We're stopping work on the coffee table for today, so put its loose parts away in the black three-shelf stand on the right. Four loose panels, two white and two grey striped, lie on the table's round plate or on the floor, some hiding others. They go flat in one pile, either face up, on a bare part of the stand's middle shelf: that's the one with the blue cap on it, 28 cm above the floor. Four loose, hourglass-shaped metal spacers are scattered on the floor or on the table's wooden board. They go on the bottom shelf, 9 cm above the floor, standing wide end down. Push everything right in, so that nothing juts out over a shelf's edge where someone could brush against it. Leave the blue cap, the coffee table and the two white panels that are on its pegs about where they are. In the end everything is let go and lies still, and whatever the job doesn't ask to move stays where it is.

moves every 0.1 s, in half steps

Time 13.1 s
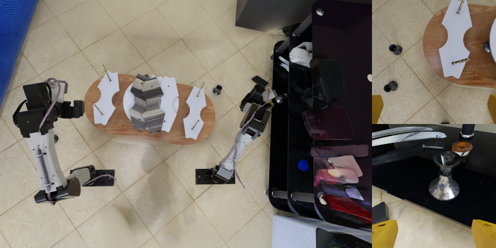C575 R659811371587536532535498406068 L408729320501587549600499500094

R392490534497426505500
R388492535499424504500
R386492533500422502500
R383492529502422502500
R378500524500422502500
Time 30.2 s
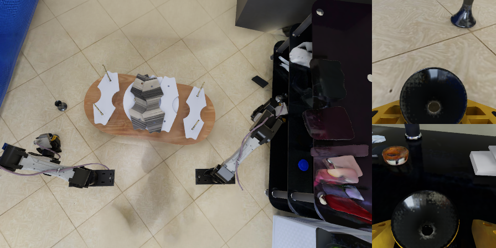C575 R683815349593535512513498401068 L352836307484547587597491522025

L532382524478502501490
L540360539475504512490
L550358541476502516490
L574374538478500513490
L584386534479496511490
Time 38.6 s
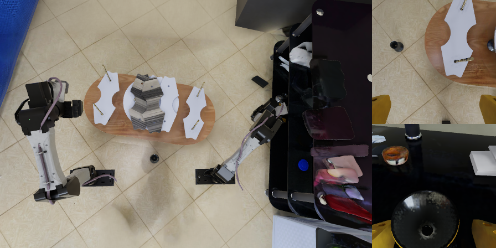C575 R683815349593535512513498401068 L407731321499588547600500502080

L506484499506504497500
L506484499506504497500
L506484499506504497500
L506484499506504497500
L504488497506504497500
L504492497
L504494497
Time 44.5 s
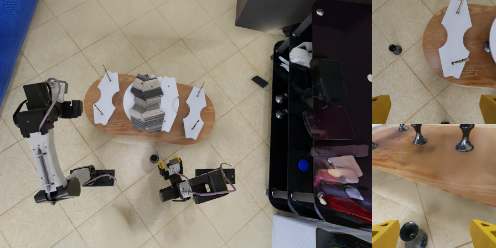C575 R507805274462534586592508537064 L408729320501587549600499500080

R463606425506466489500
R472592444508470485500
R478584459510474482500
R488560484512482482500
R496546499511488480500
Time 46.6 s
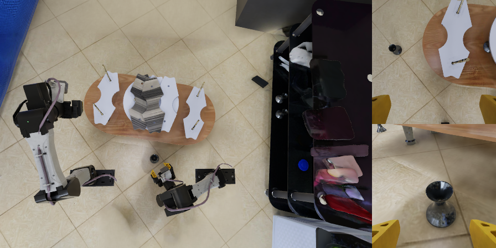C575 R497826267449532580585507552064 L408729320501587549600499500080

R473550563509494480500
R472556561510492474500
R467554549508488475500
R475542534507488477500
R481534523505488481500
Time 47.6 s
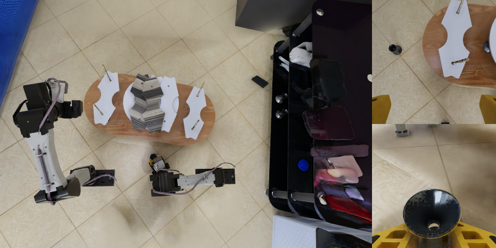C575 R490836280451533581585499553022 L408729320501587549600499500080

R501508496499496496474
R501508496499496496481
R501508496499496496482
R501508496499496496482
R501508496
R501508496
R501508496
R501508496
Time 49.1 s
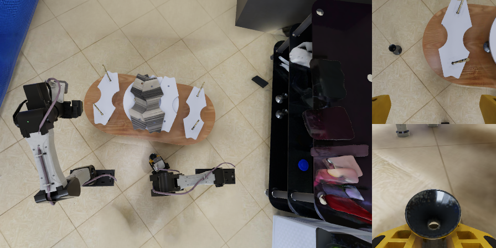C575 R490836280450533580585499553018 L408729320501587549600499500080

R504506497
R502506498
R502506498
R502502498500500498529
R500498498500500500529
R499498504502500500521
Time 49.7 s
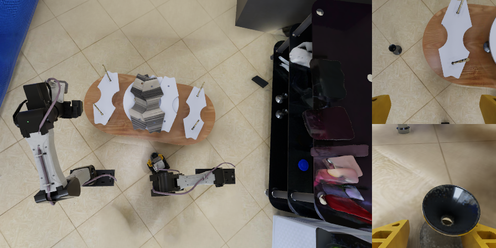C575 R490837280450534579584497554046 L408729320501587549600499500080

R498490512
R494488517
R495486519504504501500
R494488513503504504500
R491488507499504506500
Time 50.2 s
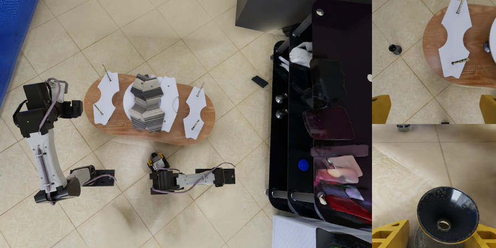C575 R490838281449535579583496556046 L408729320501587549600499500080

R491488505499506508460
R493486507499506508460
R493486507501506508474
R496496503498502502480
R499496504498502500481
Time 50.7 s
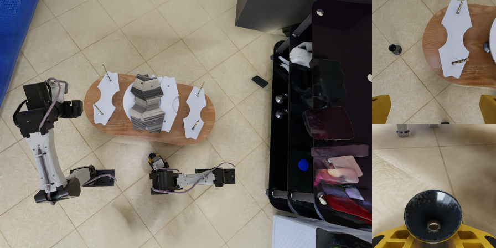C575 R489837281449533580584498554020 L408729320501587549600499500080

R498496502498502502481
R496494503
R498496502
R498496502
R498496502
R498496502
R498496502
R498496502
R496496503
R496494503
R496494503
R496494503
R496494503
R496494503
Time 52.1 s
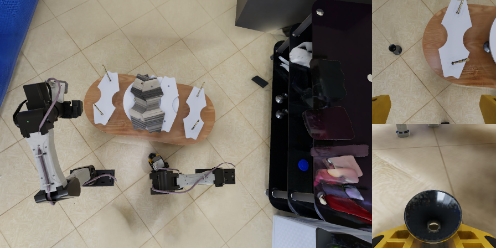C575 R489837281450533580584499554020 L408729320501587549600499500080

R496494503
R496494503
R498496502
hold
R508470501502502500490
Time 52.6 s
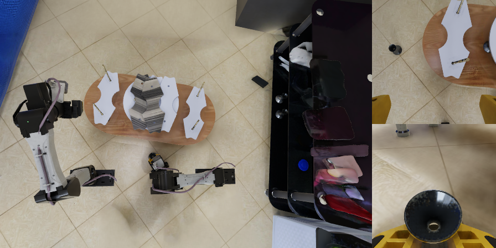C575 R489837282450534580584498554020 L408729320501587549600499500080

R520444499506506501490
R523402507511514506490
R522370513516524512490
R531342530519532517490
R538326541522536523490
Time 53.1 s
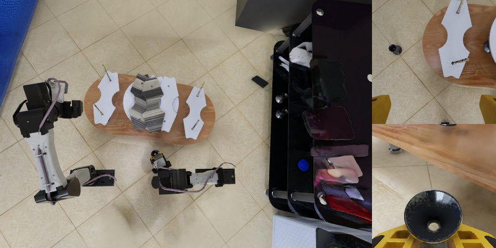C575 R493818284457531585588493547019 L408729320501587549600499500080

R551326545523536521490
R562334552525538517490
R569338555524538515490
R573342554524538515490
R571342560522538515490
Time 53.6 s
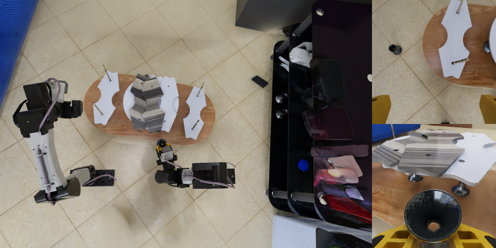C575 R502786294472518594596498529019 L408729320501587549600499500080

R568342565520540515490
R579354569518542512490
R583360569516542510490
R581364571514540510490
R579368571512536510490
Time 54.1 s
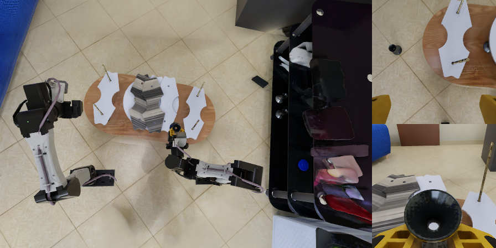C575 R518759310496510599600504503019 L408729320501587549600499500080

R591380570509538509490
R599388568509538509490
R613406566510540511490
R620420563507540509490
R631460556503540508490
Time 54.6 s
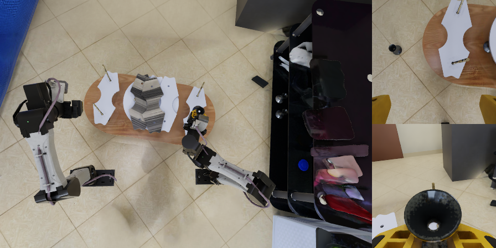C575 R543743326527507596596507472019 L408729320501587549600499500080

R636488549503540510490
R634518543501540510490
R631544539497538507490
R627568528495536507490
R626582520493534507490
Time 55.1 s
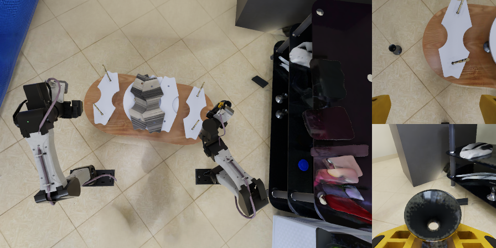C575 R575748334558510581581510442019 L408729320501587549600499500080

R622592508491534507490
R619596501489532510490
R616600491489532510490
R615600485490532512490
R614604477490532512490
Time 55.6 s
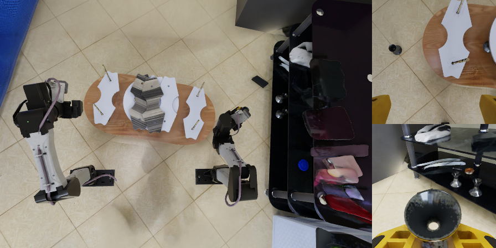C575 R603767333577520561561508421019 L408729320501587549600499500080

R611604472490532512490
R611596474492530511490
R612588480494530511490
R613588473491528509490
R613586473489528508490
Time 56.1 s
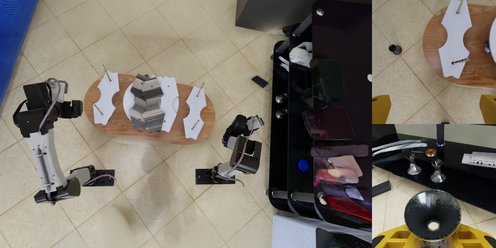C575 R629789325587532537538503408019 L408729320501587549600499500080

R616580477490528503490
R618580477492528501490
R616574479492526499490
R613568482492526497490
R602546495493518495490
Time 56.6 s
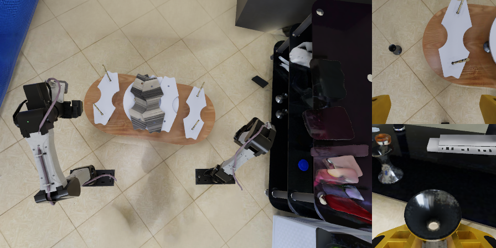C575 R654807319591538515517497402019 L408729320501587549600499500080

R594532505495512495490
R589520513497504494490
R587520518
R582528518
R576534519
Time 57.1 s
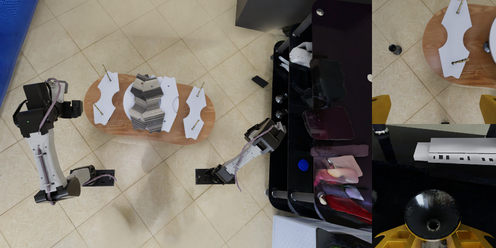C575 R673813320593536510512497401019 L408729320501587549600499500080

R555530518
R537528515499498496490
R514524512500498500540
R503522510500498502540
R497520507498498502539
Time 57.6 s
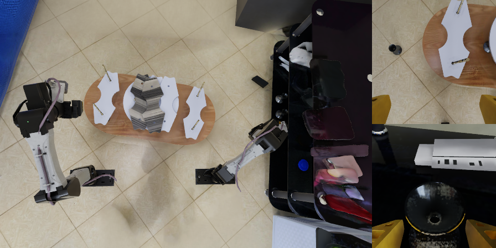C575 R679815322592536512514498401060 L408729320501587549600499500080

R501508506502500500512
R503506506502502498506
R503504504
R503504504
R503504504
R503504504
R503504504
R503504504
R503504504
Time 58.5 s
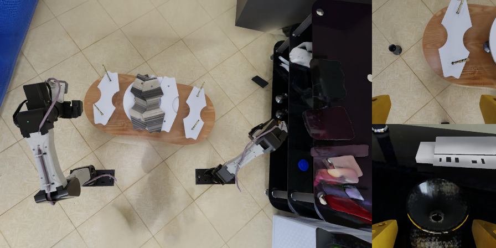C575 R679816322592537513515497401069 L408729320501587549600499500080

hold
hold
R500496502
hold
hold
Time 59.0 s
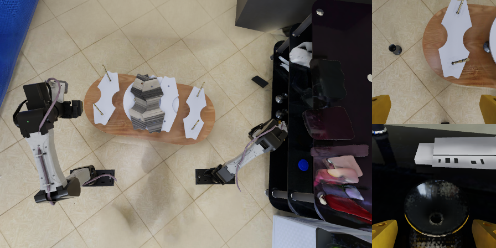C575 R680816322593535512513498401069 L408729320501587549600499500080

hold
hold
hold
hold
L492516503504498501500
L484530504506496501500
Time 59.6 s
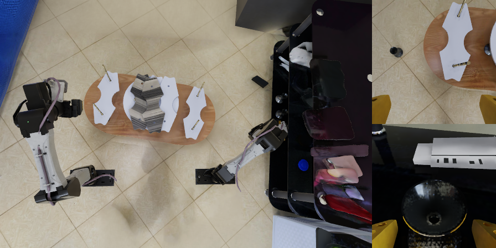C575 R680816322593535511513498401069 L407730322500586552600499501080

L469564509506494501500
L460586516506494499500
L451612521508494499500
L447628522508494499500
L446646518506494497495
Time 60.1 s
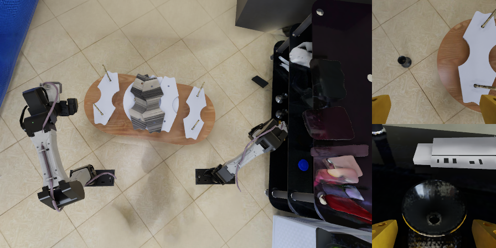C575 R680816322593535511513498401069 L394749330494579561600501509079

L448656518503496495495
L451658511505496493495
L453660507505496493500
L457660498507494493495
L459656494509494493500
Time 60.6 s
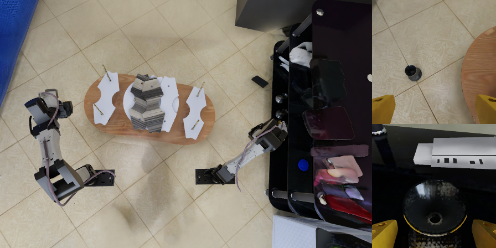C575 R680816322593535511513498401069 L379777336487570571599502517071

L462658487511492490494
L465660481510490488500
L470662474510490488500
L474660472512490488500
L473644480515490490500
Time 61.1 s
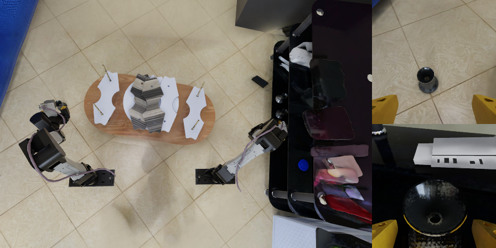C575 R680816322593535511513498401069 L365804338477554581597502525066

L472628490517490491500
L479608497515490492500
L480596501513488494500
L489566510512494496500
L502548512509500495500
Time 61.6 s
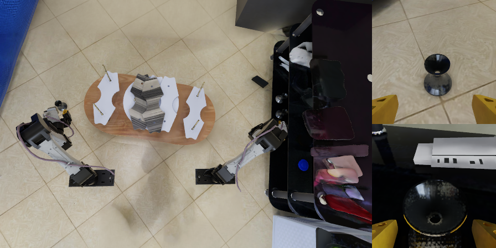C575 R680816322593535511513498401069 L359823339472543586595501531066

L507526505505502495500
L508516503501502494500
L510510501
L508508499
L510508499
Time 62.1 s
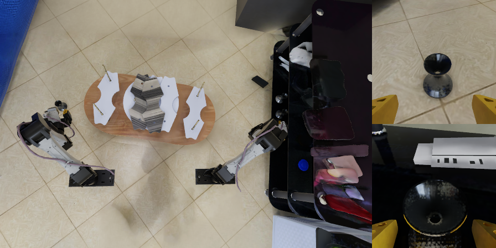C575 R680816322593535511513498401069 L359824340472542587595500531066

L510508499
L510510497
L510508499
L510508499
L510508499
L510508497
L510508497
L508508497
L505524509497500494500
L503538522497500492500
L496556539495500493500
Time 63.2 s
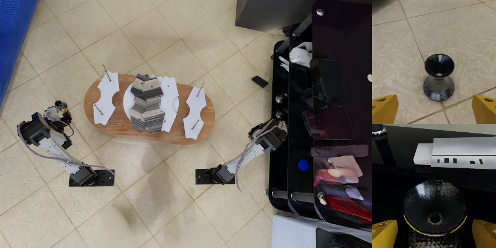C575 R680816322593535511513498401069 L358827342473542587595498530066

L496566555495500493500
L495564559497498494500
L492560554497498496500
L495552535495496495500
L499544522495496495500
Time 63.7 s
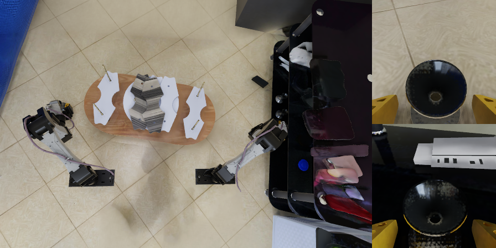C575 R680816322593535511513498401069 L355838354475544587596496529066

L498518514498496500500
L494498513501496504500
L495496509501498504460
L499498506500498502460
L503500504498498502460
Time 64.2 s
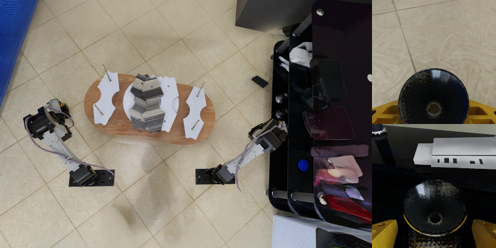C575 R680816322593535511513498401069 L354838356474542587595497530026

L502502502498498502473
L504504501498498500476
L506504501498500500477
L504504501498500500477
L504504501
L504504501
L504504499
L504504501
L504504501
L504504501
L504504499
L504504501
L504504499
L504504499
L504504499
L504504499
L504504499
L509482495496500499490
L515458492494502499490
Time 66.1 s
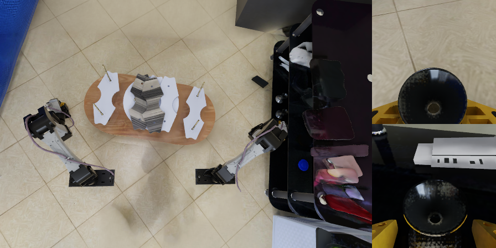C575 R680816322593535511513498401069 L354837356474544586595497531024

L530422498488504498490
L536384511490504501490
L545344532497504507490
L552330539501502508490
L563336533501500506490
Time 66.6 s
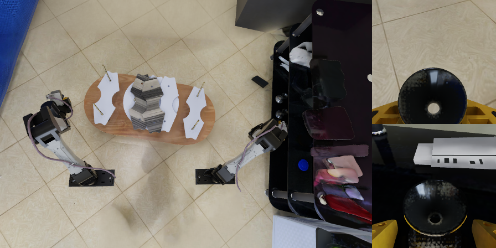C575 R680816322593535511513498401069 L366817359480555581596497526024

L570346524501498506490
L571344526505496507490
L569336530509496507490
L574340524509496507490
L576336523513496506490
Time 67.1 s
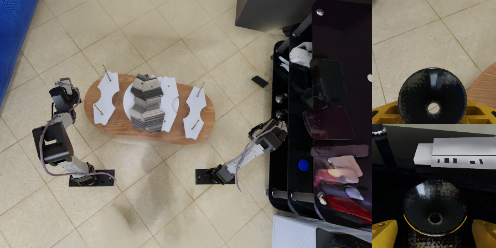C575 R680816322593535511513498401069 L386791362483560578598500521024

L579334517515496506490
L582338510515496506490
L587346499515496506490
L592350493515496504490
L596360478516496502490
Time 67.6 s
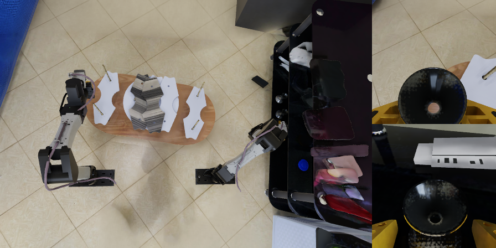C575 R680816322593535511513498401069 L407769361485561578599504516024

L598366467516494502490
L602388449516494500490
L602402439516494500490
L593442418512494500490
L587472406510494499490
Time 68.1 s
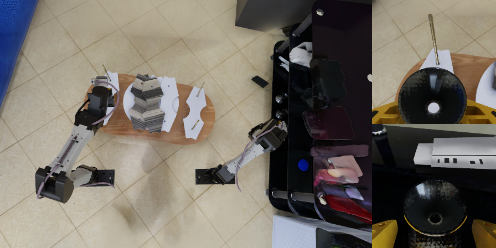C575 R680816322593535511513498401069 L437753347491560579600507507024

L578498396510494499490
L571526389506494499490
L561544390506494497490
L555550393508494497490
L547566396508494497490
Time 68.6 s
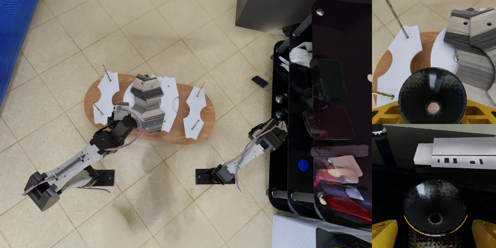C575 R680816322593535511513498401069 L458761322498561579600509496024

L546578400510494499490
L541584405512494496490
L540588411513494492490
L537596420515496490490
L540600425516496488490
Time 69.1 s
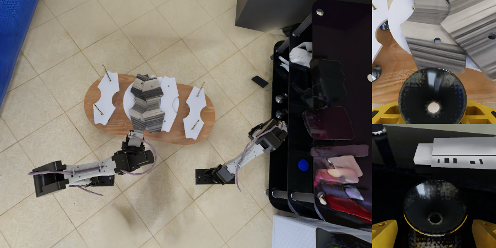C575 R680816322593535511513498401069 L472781300505559581599510487024

L537606436515496490490
L536610442514496488490
L547610451516498484490
L556608455515498482490
L549614463516500484490
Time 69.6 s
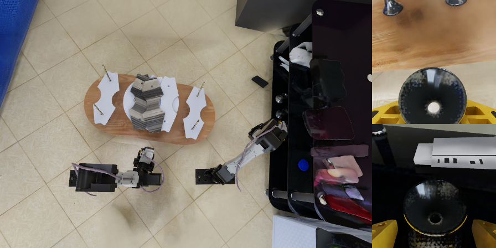C575 R680816322593535511513498401069 L485808286512554583598507481024

L552616468517500481490
L541610478520502483490
L528606486520502487490
L512586496517500491490
L503572504515498494490
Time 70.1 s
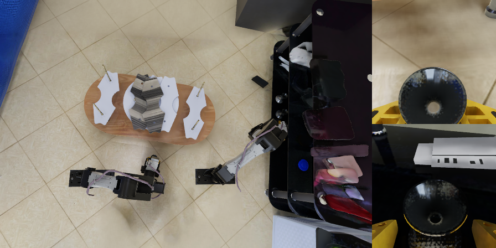C575 R680816322593535511513498401069 L493833280519547586597501477024

L499548508511496494490
L497534508509496495490
L503508508509498495540
L505502505505498495540
L501500504502498498536
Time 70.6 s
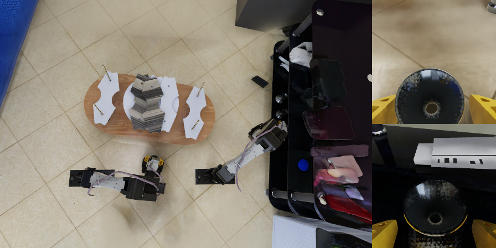C575 R680816322593535511513498401069 L494838281520543588598500478064

L501500504502498498509
L496500503
L497500505
L497500505
L497500505
L496500503
L496500503
L497500505
L497500505
L495500505
L495500505
L494500503
L496484484
L499466466501500496500
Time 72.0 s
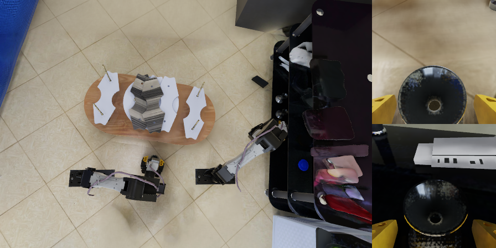C575 R680816322593535511513498401069 L492838279518544588597505478069

L501456437496500488500
L510448418493496479500
L499438421482492476500
L482434434472488478500
L467406481462482487500
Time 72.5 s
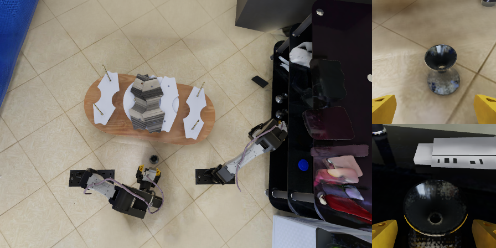C575 R680816322593535511513498401069 L487827266517548586597508477069

L452386517458480500500
L446380546458482506500
L442386563461486512500
L433396570466492515500
L430402571468496515500
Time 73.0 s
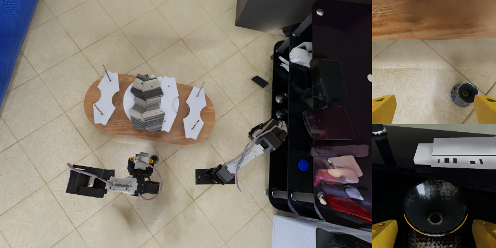C575 R680816322593535511513498401069 L478803276506566575599503490069

L436398572471500510506
L442392573473504506506
L437394570477506505505
L439390569478508501500
L431392565480510501500
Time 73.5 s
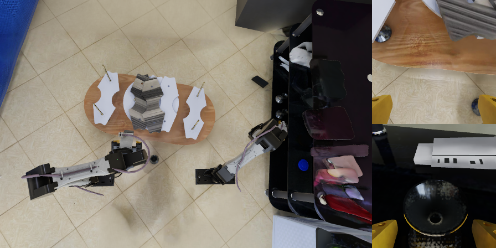C575 R680816322593535511513498401069 L460778294497579562600504500077

L426392561482512501500
L423390556484514498500
L421390552485516496500
L418398550485516496500
L418404550485518496500
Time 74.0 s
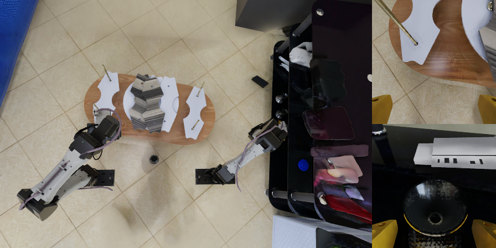C575 R680816322593535511513498401069 L438756308493585552600504507077

L416404547489520496500
L414404547491522493500
L417408540497524490500
L423414540501524490500
L438430531503524492500
